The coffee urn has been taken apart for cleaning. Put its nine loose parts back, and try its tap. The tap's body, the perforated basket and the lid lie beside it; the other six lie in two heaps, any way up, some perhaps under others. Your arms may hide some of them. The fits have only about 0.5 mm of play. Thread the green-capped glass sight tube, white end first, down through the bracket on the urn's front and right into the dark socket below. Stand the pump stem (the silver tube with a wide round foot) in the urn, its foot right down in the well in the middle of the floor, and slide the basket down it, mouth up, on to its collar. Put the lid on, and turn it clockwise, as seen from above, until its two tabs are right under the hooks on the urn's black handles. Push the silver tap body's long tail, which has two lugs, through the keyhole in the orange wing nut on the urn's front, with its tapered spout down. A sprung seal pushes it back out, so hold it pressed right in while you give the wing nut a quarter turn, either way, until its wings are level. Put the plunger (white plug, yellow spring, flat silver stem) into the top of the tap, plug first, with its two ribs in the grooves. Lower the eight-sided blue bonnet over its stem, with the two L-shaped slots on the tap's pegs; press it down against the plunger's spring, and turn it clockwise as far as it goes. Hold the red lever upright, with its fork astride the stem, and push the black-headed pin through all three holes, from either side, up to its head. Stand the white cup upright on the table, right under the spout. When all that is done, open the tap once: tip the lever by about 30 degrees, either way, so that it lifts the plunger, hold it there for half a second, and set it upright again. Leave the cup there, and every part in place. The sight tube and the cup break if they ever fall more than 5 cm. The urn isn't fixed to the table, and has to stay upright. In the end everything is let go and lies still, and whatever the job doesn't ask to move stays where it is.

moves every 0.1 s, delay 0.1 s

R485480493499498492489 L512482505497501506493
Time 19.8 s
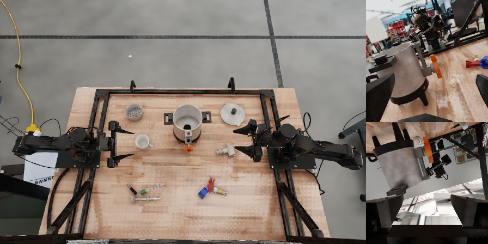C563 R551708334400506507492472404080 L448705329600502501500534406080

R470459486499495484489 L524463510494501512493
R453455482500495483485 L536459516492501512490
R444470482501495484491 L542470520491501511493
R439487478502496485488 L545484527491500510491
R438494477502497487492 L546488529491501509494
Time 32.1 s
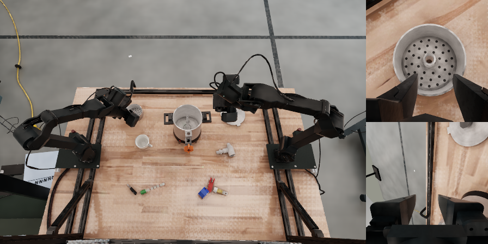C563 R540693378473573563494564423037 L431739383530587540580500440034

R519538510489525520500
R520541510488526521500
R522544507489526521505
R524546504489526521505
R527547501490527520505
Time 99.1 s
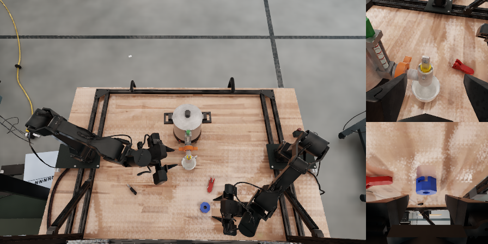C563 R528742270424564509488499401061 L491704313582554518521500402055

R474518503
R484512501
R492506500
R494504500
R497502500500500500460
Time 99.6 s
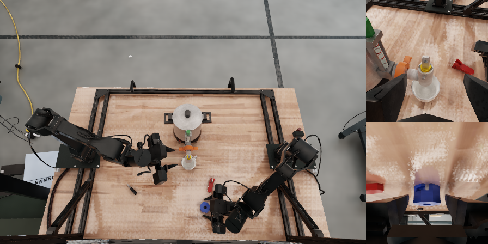C563 R520749271424564510488500401061 L491704313582554518521500402055

R499501499500499500460
R500499499500499500460
R500500500500500500460
R500500500500500500460
R500500500500500500460
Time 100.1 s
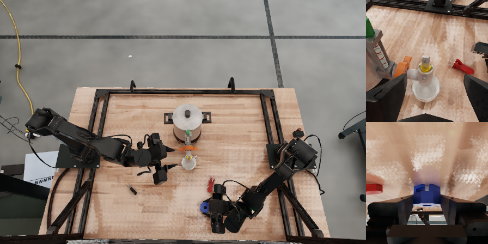C563 R519749271424564509488500401042 L491704313582554518521500402055

R501492500
R501484500
R503471500
R506461500
R505474500
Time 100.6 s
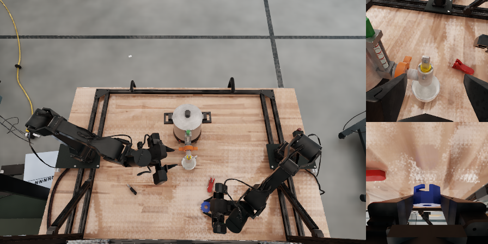C563 R520741271424564509488500401042 L491704313582554518521500402055

R502491500
hold
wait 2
R488480509500499499490
R477461517500499498490
R475450525500498498490
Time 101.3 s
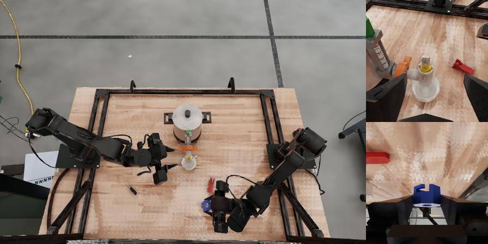C563 R518733273425565509488500401042 L491704313582554518521500402055

R480451528
R483453533500497499490
R484455535500497499490
R485459540500497499490
R486464543501496500490
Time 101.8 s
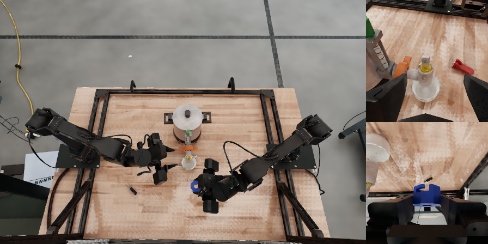C563 R508709288426568505492499400042 L491704313582554518521500402055

R487477549501495502490
R488490553502495503490
R492504550502495504490
R495511547503495504490
R497516528502497503490
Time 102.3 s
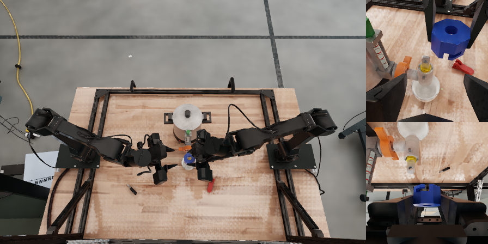C563 R502703313424565501499501400042 L491704313582554518521500402055

R498518512
R500511501
R500504501
hold
hold
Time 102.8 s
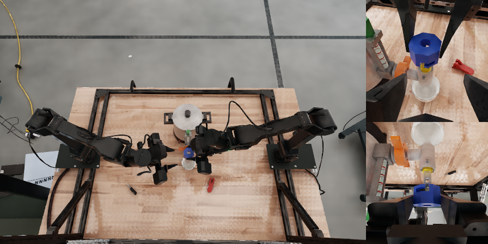C563 R502709319423564500501502400042 L491704313582554518521500402055

hold
R501505499500499502490
R501509500499499503490
R501514500
R500516500
R499515500
R499512500
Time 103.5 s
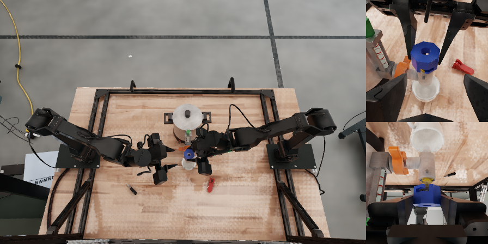C563 R502714319421562499502500400042 L491704313582554518521500402055

R500509500
R500510500
R500510500
R500509500
R499508500
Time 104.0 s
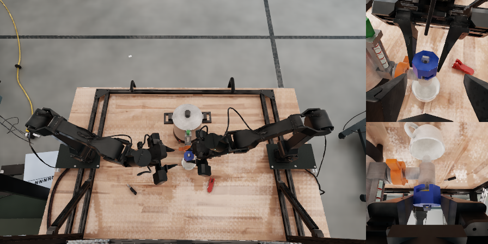C563 R502719319421562499502500400042 L491704313582554518521500402055

R500509500
R500506500
R500503500
R501502501500508500490
R500501501499515500490
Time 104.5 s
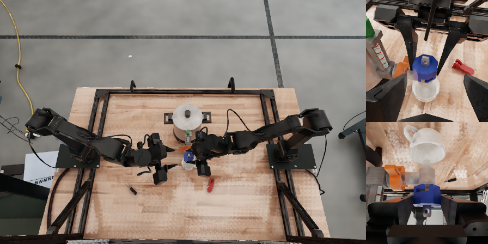C563 R502721319421561500501501400042 L491704313582554518521500402055

R500501501498520500490
R501501502498520500490
R501502501498519500490
R501502501498520500490
R501502502498520500490
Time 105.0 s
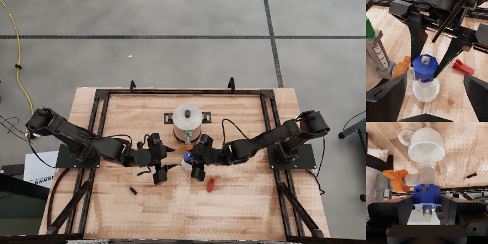C563 R502721319424560525469500405042 L491704313582554518521500402055

R501502501499520500490
R501501501499520499490
R501501501498520499490
R501502501498519500490
R502503502499519500490
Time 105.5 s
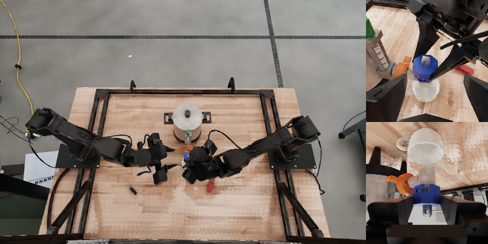C563 R502721320437561548438499421042 L491704313582554518521500402055

R501501501500512500490
R500501500500504500490
hold
hold
hold
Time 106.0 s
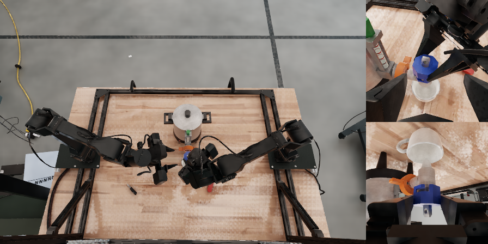C563 R502721320444560556428498430042 L491704313582554518521500402055

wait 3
R501501500500500499514
R501501500500500499512
R500500499500500500511
R500498499
R505494496
R509490492
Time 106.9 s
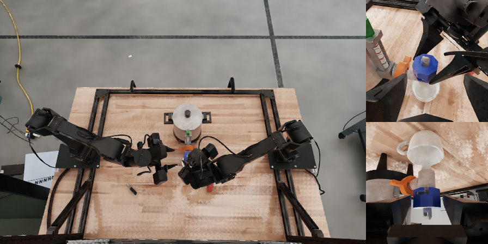C563 R503721320444561556428499430053 L491704313582554518521500402055

R517485482501497496500
R524481475503494492500
R522491475506487485500
R516503480509481479500
R513509483511477475496
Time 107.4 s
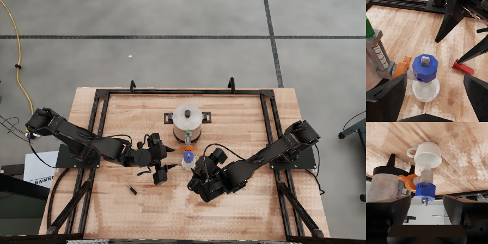C563 R512716310447566553438513422053 L491704313582554518521500402055

R513509484511477475500
R514509484510477476495
R515509485509476476500
R515509485508475476500
R514510486507475476500
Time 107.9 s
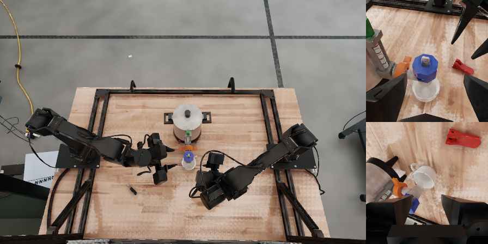C563 R519721302459579545487544411048 L491704313582554518521500402055

R512511486507474476500
R510512487507474476500
R508513487506474477494
R507515487505474477494
R505516487504474478495
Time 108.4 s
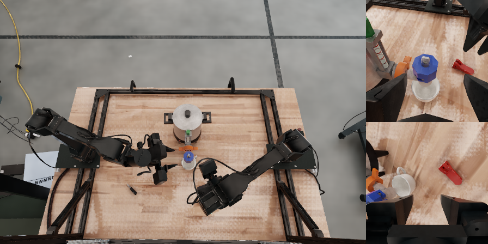C563 R524727296476589539545545423044 L491704313582554518521500402055

R503517488503473477500
R503518488501472478500
R504518488500472478500
R504518488499472478495
R504518488497472478495
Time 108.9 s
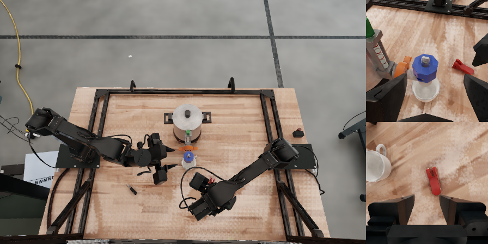C563 R526736289496594533588519456040 L491704313582554518521500402055

R503511493498483487500
R501504498499495496500
hold
hold
hold
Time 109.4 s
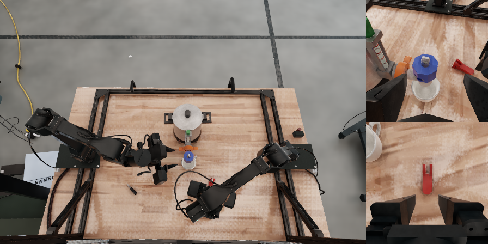C563 R527740287506595530596503473037 L491704313582554518521500402055

R500515505
R500532510501501500500
R501531509
R501520506
R500509503
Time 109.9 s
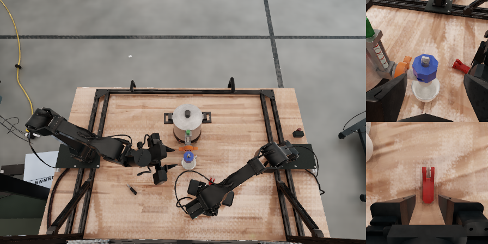C563 R528750290506595531596503472037 L491704313582554518521500402055

R500506502
R500503501500500500464
R500501500500500500464
R500500500500500500477
R501501501500500500481
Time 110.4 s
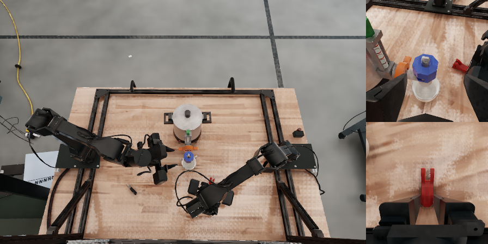C563 R528752291506595531596503472020 L491704313582554518521500402055

R500500500500500500481
R500500500500500500481
R500496500
R500492500
R501484500
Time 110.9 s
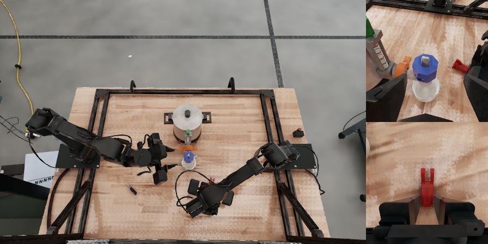C563 R528751291505595531596504472020 L491704313582554518521500402055

R501477499
R501472499
R501470499
R500482499
R500494500
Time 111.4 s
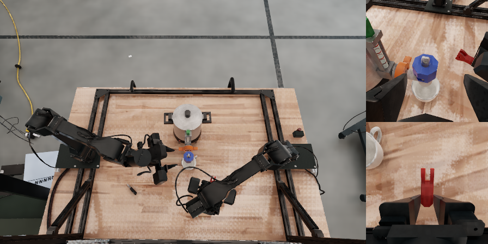C563 R528739291506595531596503472020 L491704313582554518521500402055

hold
hold
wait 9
R485498492497505514490
R470496485495509527490
R464491480492512533490
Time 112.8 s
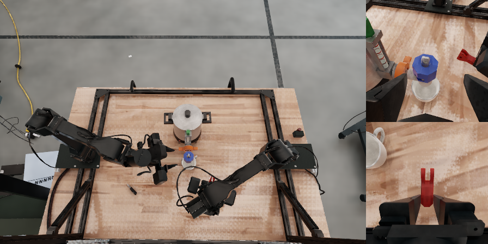C563 R525739289496596529594514468020 L491704313582554518521500402055

R467487481489513532490
R471487481487514530490
R473487481486514530490
R475488483485513529490
R477489483483513529490
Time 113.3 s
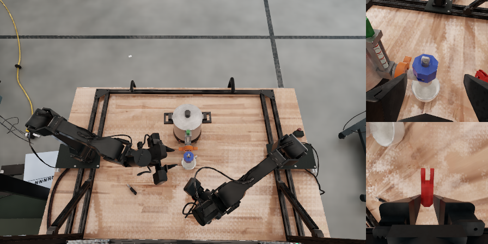C563 R509734279450585518565550443020 L491704313582554518521500402055

R481491485482513528490
R484493487481514528490
R489498489480513527490
R492500491479513526490
R501504497477512524490
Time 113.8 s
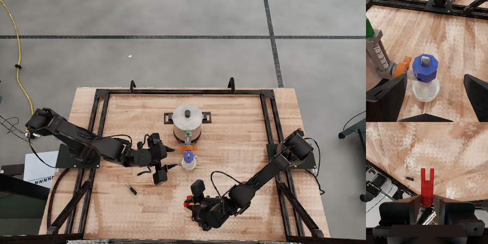C563 R500731272418556511523550416020 L491704313582554518521500402055

R506504502476511524490
R515502509475510523490
R521498513474510522490
R520506514478507517490
R517515512482505513490
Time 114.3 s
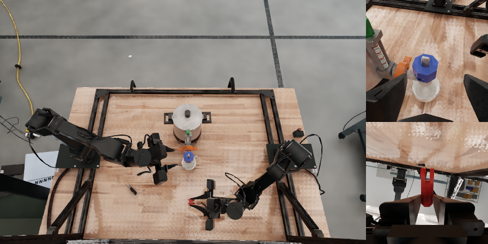C563 R506732275403523512491513401020 L491704313582554518521500402055

R509519507491503506490
R503519502497501502490
R499513500
R499509500
R499504499
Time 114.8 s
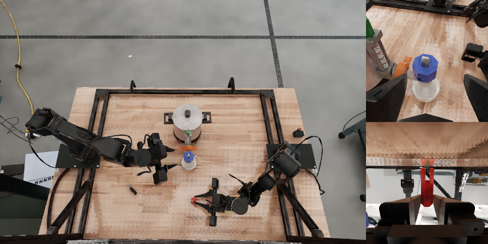C563 R509740278402516513487501401020 L491704313582554518521500402055

R500502500
hold
hold
R500500500500500500514 L490515487504507510500
R500500500500500500514 L480529474508514521500
R500499500500500500512 L472533470510518526492
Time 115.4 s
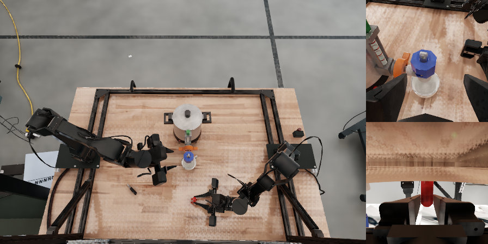C563 R509740278402516513487501401025 L488707310578560516516505401055

L468530473510518527492
R500493500 L466528476509517527491
R500487500 L465528477509518527495
R496472497503499498500 L464527478509518527493
R492461495506497496500 L465526480509518527495
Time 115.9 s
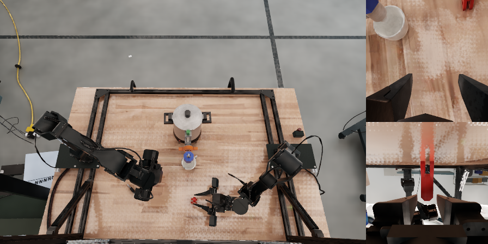C563 R509736278402516513487501401032 L471722298545589508478519404044

R479466488514492491500 L466525482509517527493
R468477482520487487500 L468525483508517527495
R467482484524484483500 L469525484508516527493
R471480488523483483500 L471524484507516528495
R482476495521482482500 L470522486506515529493
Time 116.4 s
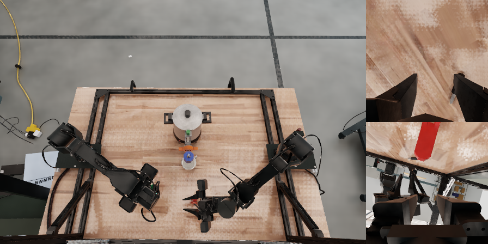C563 R497724271406535502510530405032 L455734289502599515444513418034

R490474501520480482500 L469520487505514529495
R499479506518478481500 L481511492503508517500
R504484509516478481500 L494503497501503506500
R510494510513477480500
R512501511512476480500
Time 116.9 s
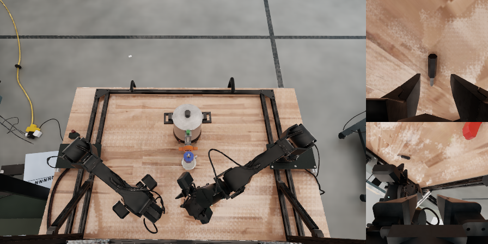C563 R494714273426566486554545428032 L446741285475594522430498429029

R516514512509474479500
R518522512507474479500
R521531512502474479496
R522535511498474480500
R524533510492474481500
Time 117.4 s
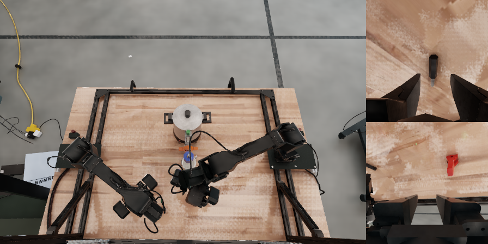C563 R503723279466588468591523464030 L446740285475594522430498429029

R526527509487475482500
R516514504491485490500
R505504501497496497500
R500498499
hold
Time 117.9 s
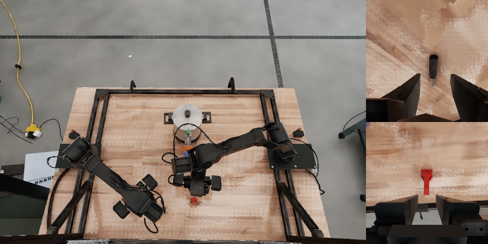C563 R511732282493587451599501488029 L446740285475594522430498429029

hold
hold
hold
R498514491499499500500 L494516505
R496529482498499500500 L489531509500499500500
R497528483 L490530508
